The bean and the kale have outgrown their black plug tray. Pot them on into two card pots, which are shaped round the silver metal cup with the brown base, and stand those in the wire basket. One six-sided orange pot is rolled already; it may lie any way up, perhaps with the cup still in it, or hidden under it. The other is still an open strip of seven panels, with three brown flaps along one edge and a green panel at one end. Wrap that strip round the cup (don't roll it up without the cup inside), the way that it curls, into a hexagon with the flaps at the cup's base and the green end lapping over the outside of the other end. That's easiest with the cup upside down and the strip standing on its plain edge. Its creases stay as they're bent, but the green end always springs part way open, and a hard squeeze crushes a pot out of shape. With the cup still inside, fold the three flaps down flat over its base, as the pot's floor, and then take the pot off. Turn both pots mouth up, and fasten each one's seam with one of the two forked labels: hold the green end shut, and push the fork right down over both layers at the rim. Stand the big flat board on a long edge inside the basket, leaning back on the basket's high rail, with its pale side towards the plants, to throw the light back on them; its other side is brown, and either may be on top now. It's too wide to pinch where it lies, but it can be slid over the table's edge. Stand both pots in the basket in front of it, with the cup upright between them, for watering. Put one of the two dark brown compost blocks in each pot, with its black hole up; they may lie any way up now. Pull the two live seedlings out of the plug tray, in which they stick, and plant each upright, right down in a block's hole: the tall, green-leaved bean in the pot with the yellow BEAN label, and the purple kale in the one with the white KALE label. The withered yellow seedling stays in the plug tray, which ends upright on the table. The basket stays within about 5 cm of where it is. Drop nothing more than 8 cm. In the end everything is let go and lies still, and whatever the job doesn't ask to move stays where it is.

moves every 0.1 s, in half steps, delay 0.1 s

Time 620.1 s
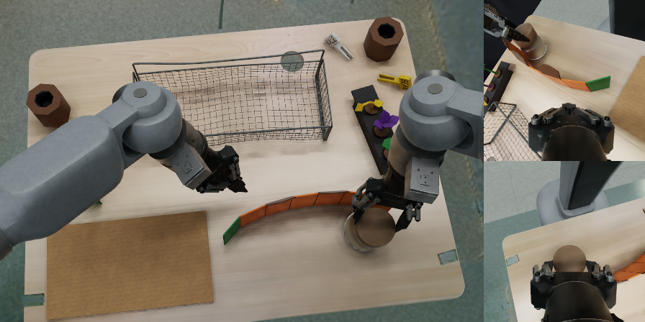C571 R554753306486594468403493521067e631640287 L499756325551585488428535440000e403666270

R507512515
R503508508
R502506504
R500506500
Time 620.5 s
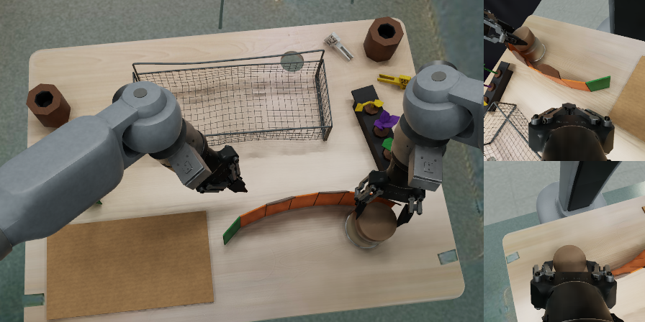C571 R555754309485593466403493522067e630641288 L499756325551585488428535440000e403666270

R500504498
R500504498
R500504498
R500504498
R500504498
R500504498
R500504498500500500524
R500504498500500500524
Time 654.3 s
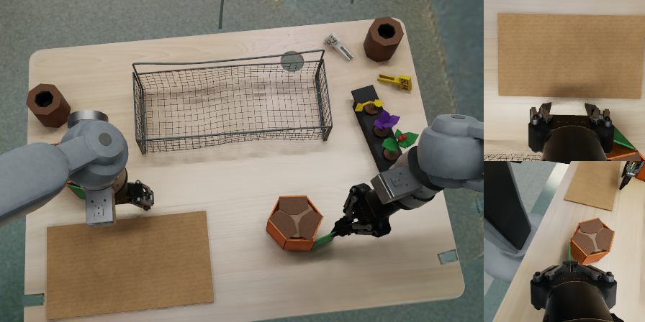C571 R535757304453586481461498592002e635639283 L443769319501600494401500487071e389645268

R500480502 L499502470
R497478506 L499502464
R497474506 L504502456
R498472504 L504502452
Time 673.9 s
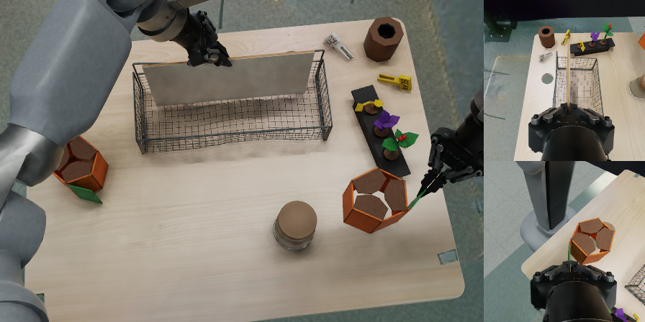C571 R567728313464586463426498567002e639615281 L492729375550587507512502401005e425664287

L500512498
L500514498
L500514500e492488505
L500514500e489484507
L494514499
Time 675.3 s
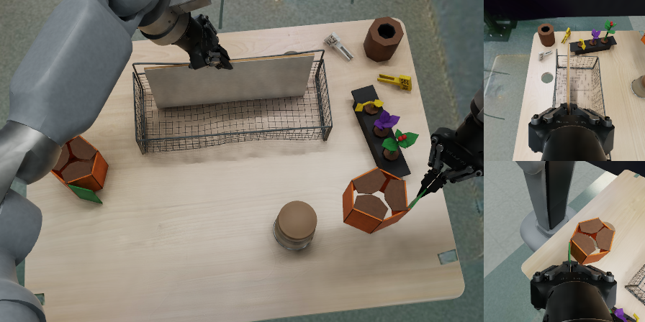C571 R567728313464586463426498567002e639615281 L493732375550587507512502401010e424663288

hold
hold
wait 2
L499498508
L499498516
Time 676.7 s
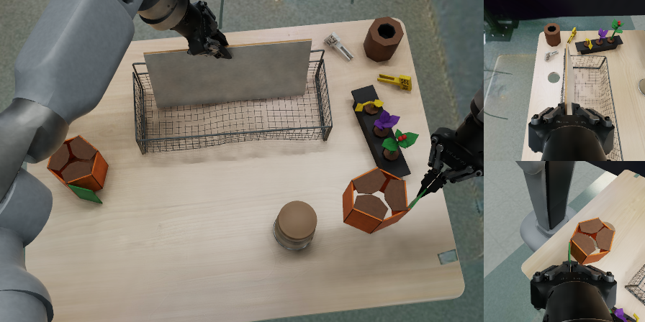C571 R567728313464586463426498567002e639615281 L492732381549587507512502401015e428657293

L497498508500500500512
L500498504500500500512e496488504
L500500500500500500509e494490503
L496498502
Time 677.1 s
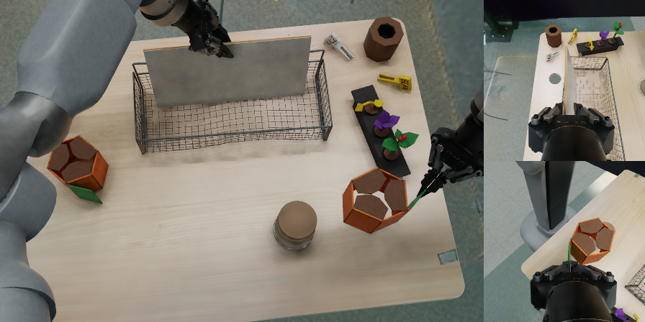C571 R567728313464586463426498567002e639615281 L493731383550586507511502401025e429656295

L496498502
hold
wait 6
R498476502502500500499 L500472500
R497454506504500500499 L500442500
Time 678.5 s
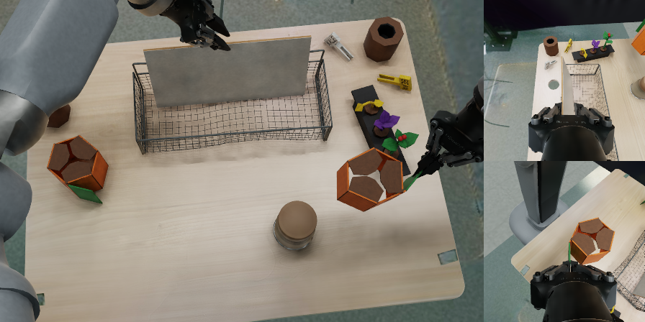C571 R563722321462589474426487566002e641614277 L491721381555583506507502400026e422653293

R471494558529500509499 L500486456508522479500
R478496542522500506499 L491496465505516484500
R475494538521500508499e507514487 L493494463507516485500
R469496554529500511499e509520485 L500482452512522477500
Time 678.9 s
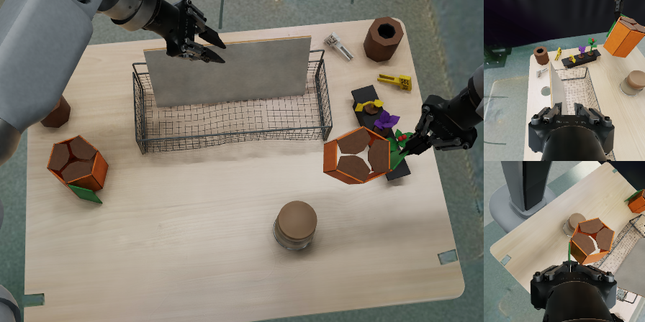C571 R558721331457590490427472562002e642614276 L490719374565576502496507400026e415654288

R477496536521500508499 L489494465507512485500e460500473
R473496532521496510499 L491494463509514485500e460496471
R466496547529492514499 L492484449516522479500
R458494551531490517499 L479488438516522475500
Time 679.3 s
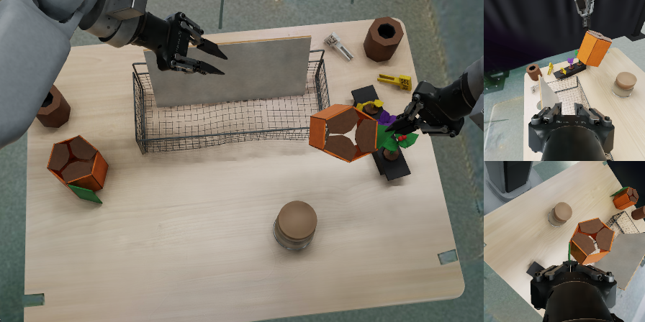C571 R554720339452588504428458556002e643616274 L490716367573568500486514402026e408655283

R458496549531490517499 L479488438518522473500
R454494544531490519499 L481482438522522476505
R452496540529488518499 L477484438524520478505e454498448
R453496532526486520499 L477484436524520478500e454494448
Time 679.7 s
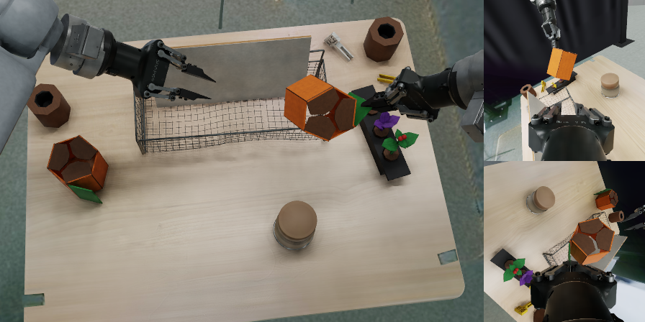C571 R544718350440578519431438538002e643619274 L485714355584554496475531408027e400659272

R453496528526484520499e493530509 L476488434524520480500
R454498522526482520499e491534511 L476488434526518480500
R450498520524482522499 L475482438528518480500
R453500512520480522499 L485490461517510487500
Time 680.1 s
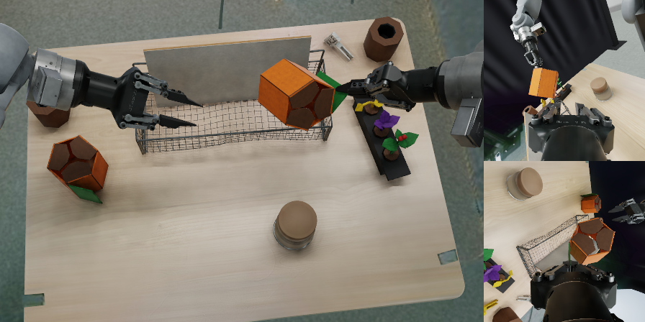C571 R532715357425561526440421513002e641625276 L478711341591541492469554422031e391659261

R457500506518478522499 L499498488504502496500
R458498502518478522499 L504496500
R458500498518478522499 L502496500
R459498490514476523499
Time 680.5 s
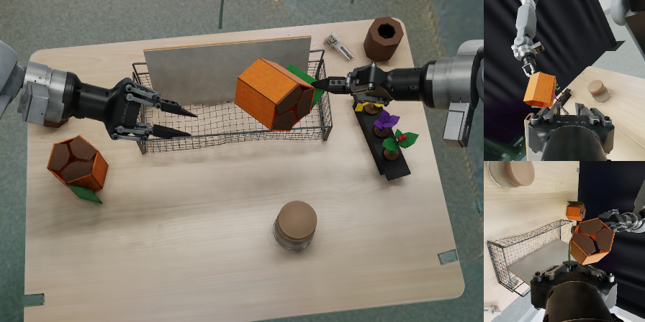C571 R522713357412544520454412491002e637630282 L477710338592538491469558425031e391662257

R463500487512476523499
R469500483510476519499
R475502484507478517499
R481500486503484514499
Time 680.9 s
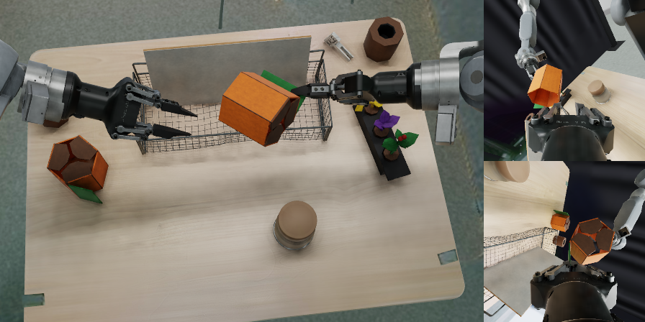C571 R514711353404527506472407476002e632635288 L477710338592538491469558425031e391662257

R492506495501492506499
R495504494502492504499
R493500491501492506499
R489502489501490508499
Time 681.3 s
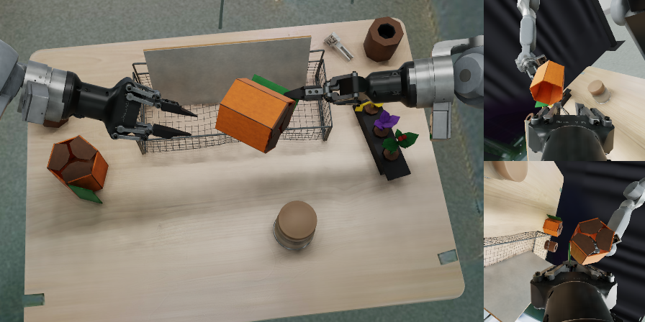C571 R511710351402521499480406473002e628638291 L477710338592538491469558425031e391662257

R491504489501490506499
R491504491501492506499
R493502489501492506499
R497506494502494504499e485498515
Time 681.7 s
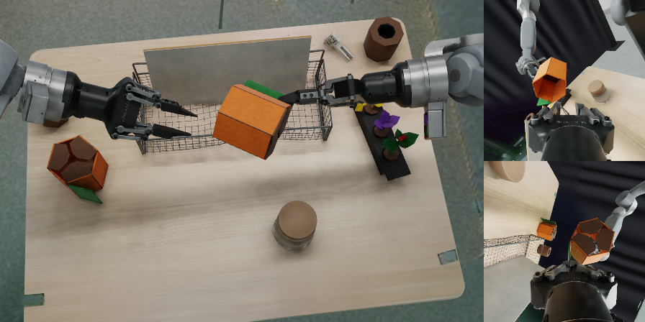C571 R509710348402516493487405470002e625640294 L477710338592538491469558425031e391662257

R500504500e491494511
R502502502
hold
hold
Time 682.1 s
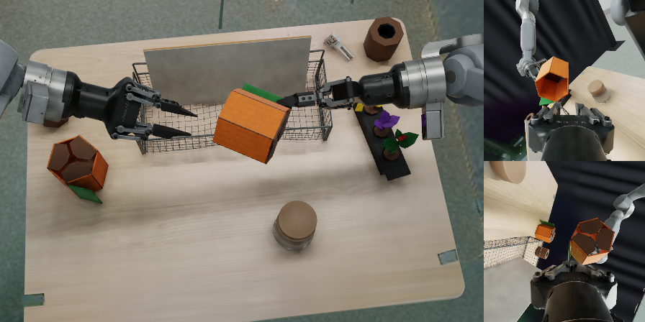C571 R508710348402515491489405470002e623640295 L477710338592538491469558425031e391662257

hold
L523498488498502500500
L540496479
L540494479498504498500
L534496481
L527498484
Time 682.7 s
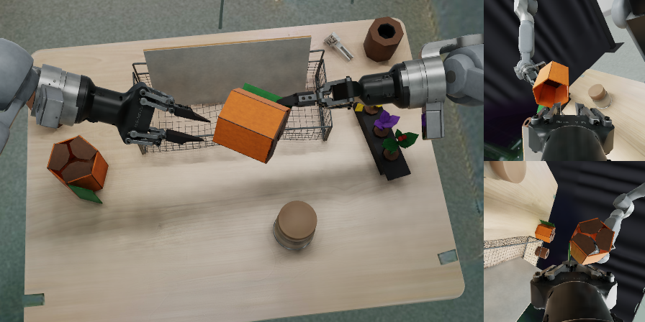C571 R508710348402515491489405469002e623640295 L483709335592538490468557425031e391663256

L527500484
L521500488
L517500491
L513500493
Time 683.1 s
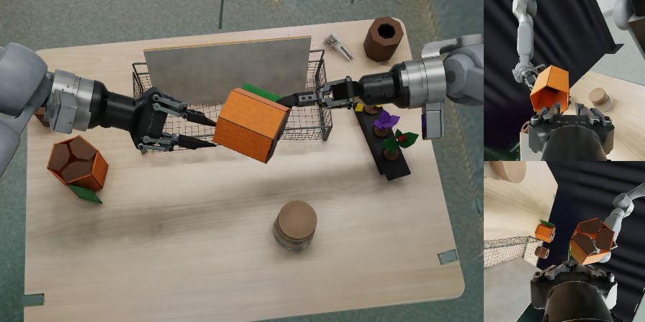C571 R508710348402515491489405469002e623640295 L487709333592537489468557425031e391664255

L513502493
L515502493
L515502491
L513500493
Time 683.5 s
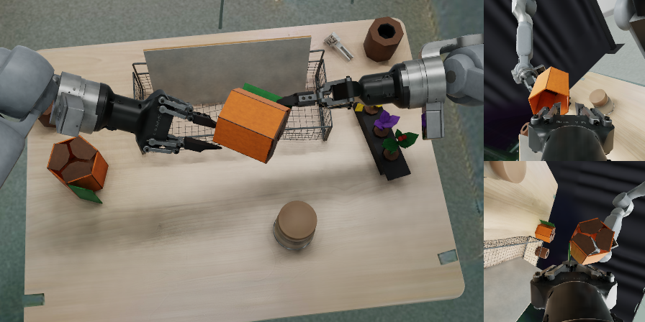C571 R508710348402515491489405469002e623640295 L490709332592537489468557425031e391664255

L508500495500500500470
L504500498500500500470
L502500498500500500480
hold
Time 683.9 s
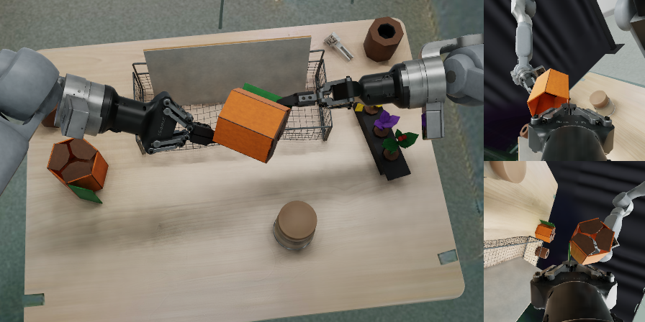C571 R508710348401515491489405469002e623640295 L491709331592537489468557425002e391664255

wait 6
R500500500500500500515
R500500500500500500515
R500500500500500500513
hold
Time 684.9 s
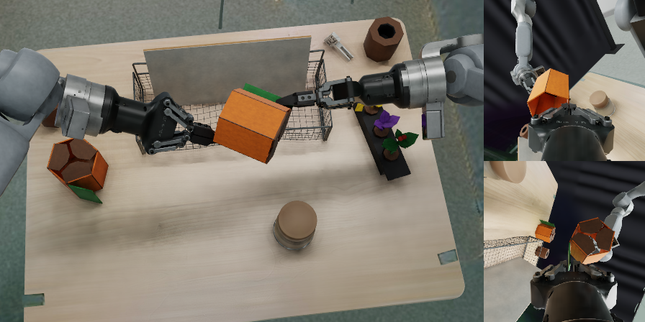C571 R508710348402515491489405469014e623640295 L491709331592537489468557425002e391664255

hold
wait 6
R527500488 L490500505
R554500475 L481500508
R571502468 L477502512
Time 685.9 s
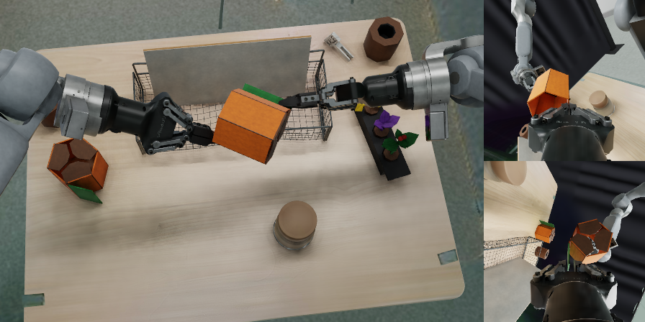C571 R512710347401514491489405469016e625639294 L491709331592537489468557425002e391664255

R546500478 L483502511
R536496481 L479500508
R540490477 L471498508
R548490478 L472500504509502515499
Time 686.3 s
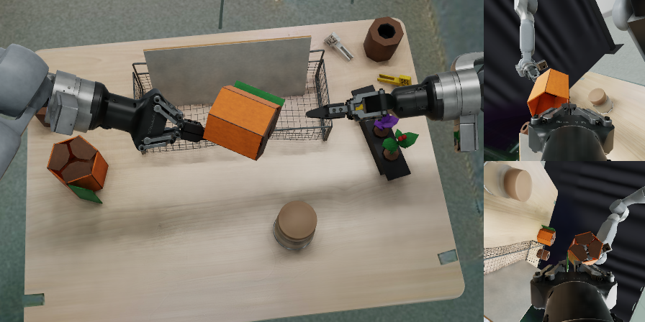C571 R521710342401515491489405469016e630637289 L487709332592537489468557425002e391663255

R542490479 L476502498518504528499
R530494478 L489490489522506530499
R526498478 L493490483522508530499
R516508477501498486507 L494492481522508530499
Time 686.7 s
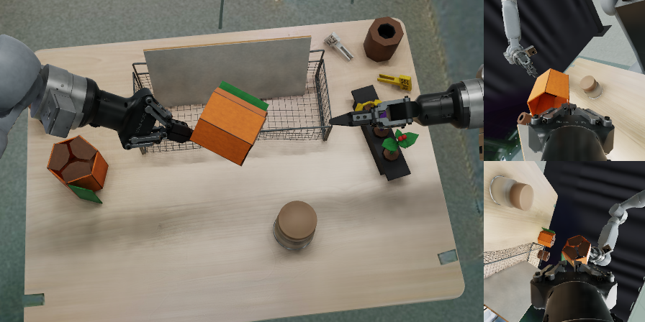C571 R529708338401515491489406469016e635634284 L481710332583555492455558432002e387659253

R508516477504496472507 L493492483522508530499
R494514473507494466518 L488502477522508530499
R486520471509492465515 L486510471524508530499
R481524468509492465517 L481526462522506530499
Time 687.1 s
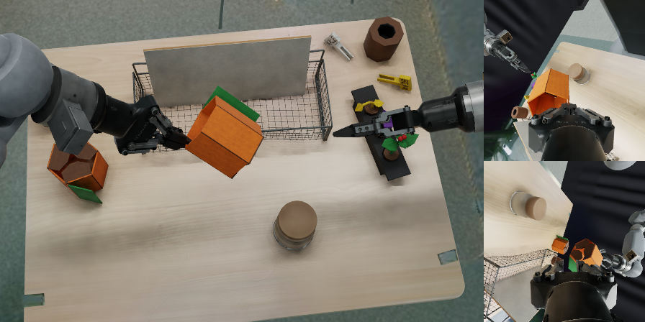C571 R531713335406532490473410467026e639629280 L479710330570571497441556441002e384655251

R478526470507492464510 L482534456520508530499
R477528468507492462512e495466514 L478540456519508532499
R477526468507492462508e488466521 L480540456520508530499
R477526466507490462512 L480540454520508530499
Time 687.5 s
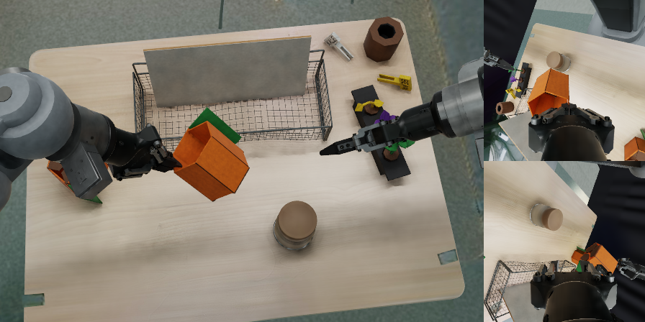C571 R528721330421560490448425459046e639623281 L472718322549586509425547453002e380652244

R477528466507490464509 L480540456520508530499
R477530466507490464513 L481540458520508530499
R477530466507492462508e457470555 L481544458520508530499
R477530466507492462512e444464566 L485542463520506530499
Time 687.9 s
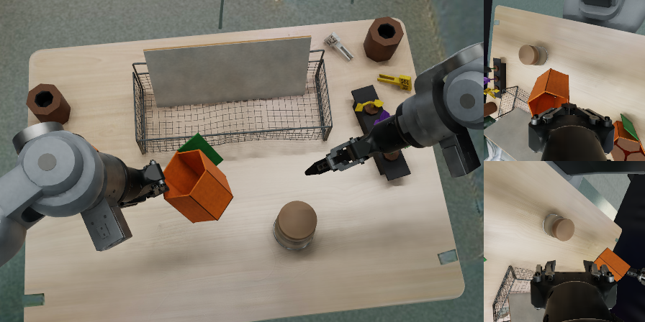C571 R525728325440580490432443453060e634619287 L466727316529593521414535463002e379652240

R479530466507490462508 L491538467518506530499
R481532468507490462512 L496536472518508530499
R479532468507490462508 L496538474520508530499
R479532468507490462512e393478575 L496540474518506530499
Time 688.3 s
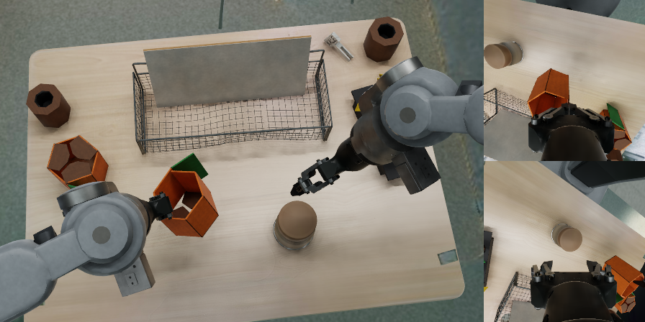C571 R523735320465593493422467448073e621614300 L463734311508593535406519471002e381656239

R480530470507490462509e386482571 L496540474516506527499
R487518483506492476506 L500526482509504517499
R489514487503494486509 L499526486503502508499
R497514492501498488507 L496524500505500506499
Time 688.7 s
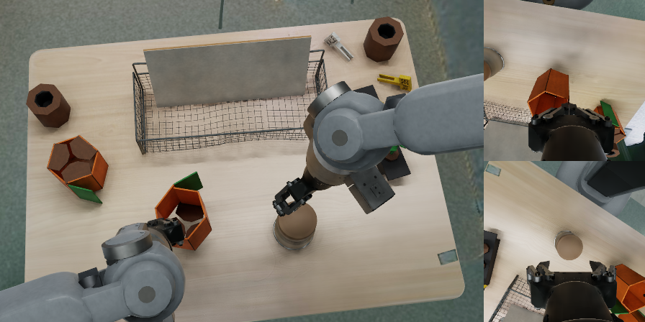C571 R520740315485599496419486443084e604612311 L462740307495590544403507475002e385663239

R493512489501498488505 L497528494
R497510494503498490500e458492517 L496522496502500504499
R497510494503498492500e461492515 L496518500
R498508496501498492500 L498518496500500504499
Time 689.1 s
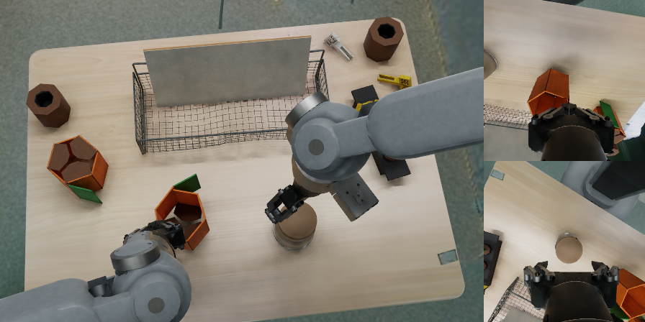C571 R519742313492600497419492442090e596611315 L462744307493589546403504476002e386665239

R498506498501498492500 L498516500502500504499
R498506498503498492500 L498516498
R498506496501498494500 L496514498e499498506
R498506496 L498506500
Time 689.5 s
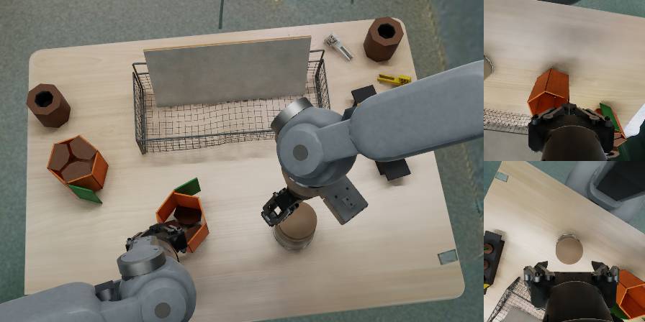C571 R519743313497600498419497441090e591611316 L462747307491588547403503476002e387667239

hold
hold
R502502496
R502502496
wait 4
R507518491 L500514500502502500499
R511532483 L500524500502504500499
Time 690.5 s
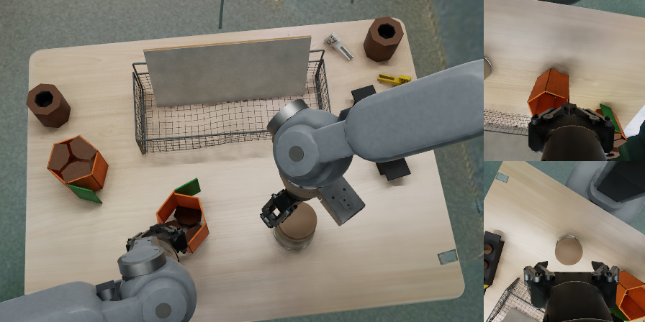C571 R519744313498600498420497441090e590611317 L462748307491588547403503476003e387667240

R514532481 L498526498
R507528491 L498512500
R502526498
R500524500
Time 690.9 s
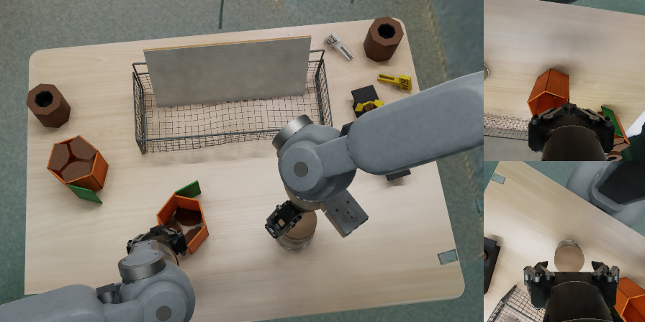C571 R521750310499600498420498440090e590615317 L461751307492588547403503478003e387667240

R498518500
R498516502
R498516502e504522498
R500516502e506522499
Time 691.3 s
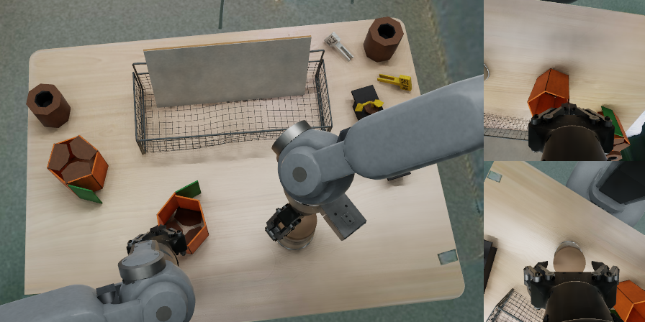C571 R521754310499600498420498440090e589618317 L461751307492588548403503478003e387667239

R498514502
R498508504
R498504504502502500465 L500502498500502500525
R498500502502500500465 L500502498500502500525
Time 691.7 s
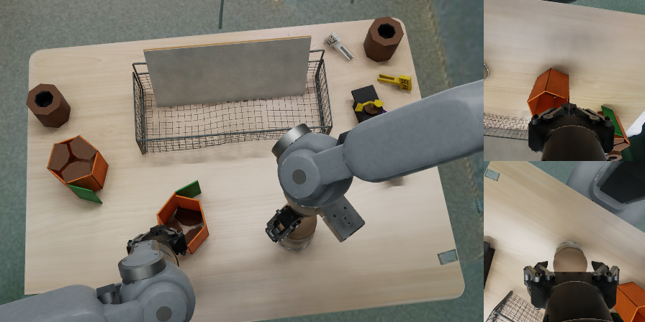C571 R521756310499600498420498441090e590621317 L461751307492588548403503478003e387667239

R498500502500500500474 L500500498500500500520
R498498502500500500489 L500496502500500500506
R498498502500500502489
R498500500500500502489
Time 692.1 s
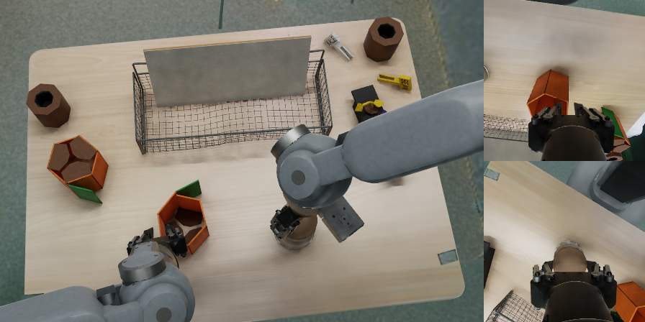C571 R521757310499600498420498441067e589621317 L462752306492588547402503478026e387667239

hold
hold
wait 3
R500472500 L503458492
R500444500 L506416482
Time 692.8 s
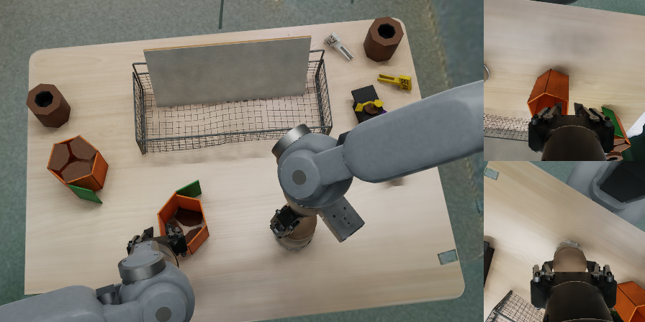C571 R521757310499600498420498441067e590621317 L462752307492588547402503478026e387667239

R495424508500500504490 L515424491493496487500
R493422509499502508490 L516456499486492477500
R497440510499502508490 L503476510489490483500
R493458511492504519490 L505476512488490481500
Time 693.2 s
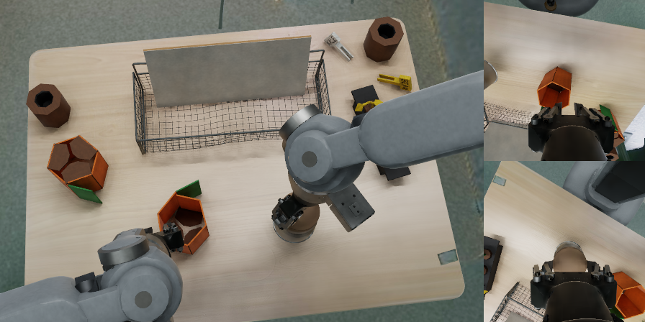C571 R520744311496600497419495442067e595613315 L463740304497591541404508474026e384661239

R489466515487508531490 L509474509482488474500
R492466527487512535490 L502466522482486472500
R492466527487512535490 L504470518482486472500
R491468529487512535490 L500472522482484474500
